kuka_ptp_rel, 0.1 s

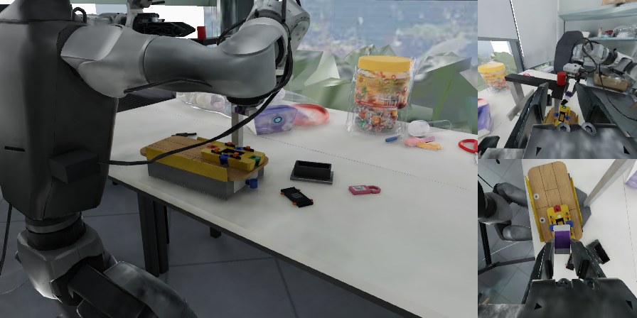R joints -54 -84 23 -14 31 38 86, 250 -175 176, 6 51 -86, 99 -10 1, 23. L joints -55 67 -26 -44 -93 21 5, 240 -30 302, 38 -93 1, -93 -38 2, 41. Camera -289 -607 359, 71 59 -38, 64 -77 0

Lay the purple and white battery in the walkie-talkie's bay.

R: PTP_REL {A1 -1.52, A2 2.57, A3 3.51, A4 0.42, A5 -0.73, A6 -1.73, A7 -1.37}
R: GRIP(0.0)
L: GRIP(42.2)
